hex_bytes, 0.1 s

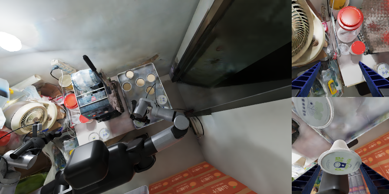R -49 1045 3, -8 97 -25, 96 0 -29, 94. L -654 909 -47, -6 84 54, 100 1 9, 103. Camera 1217, 0 98 20, 100 0 0

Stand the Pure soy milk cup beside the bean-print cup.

82A7987F7819801868257800800800800800800000
